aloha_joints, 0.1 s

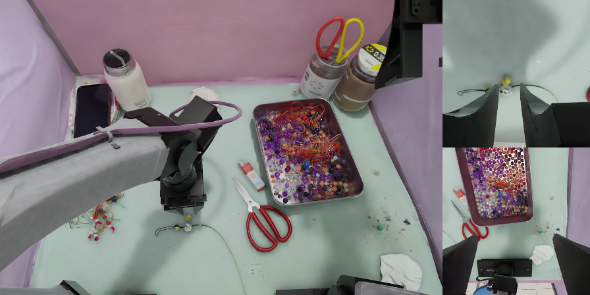R joints -11 84 109 -86 -6 -10, 275 -256 318, 49 0 -87, 1 -100 0, 87. L joints -35 93 53 -47 1 -38, 189 54 31, 4 -4 -100, 5 -100 4, 24. Camera 54 0 567, 45 -3 -89, -3 -100 2
[-0.610, 1.628, 0.933, -0.822, 0.012, -0.657, 0.27, -0.199, 1.473, 1.908, -1.502, -0.103, -0.176, 1.00]

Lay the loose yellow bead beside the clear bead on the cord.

[-0.571, 1.501, 1.008, -0.922, 0.027, -0.613, 0.66, -0.199, 1.473, 1.908, -1.502, -0.103, -0.176, 1.00]
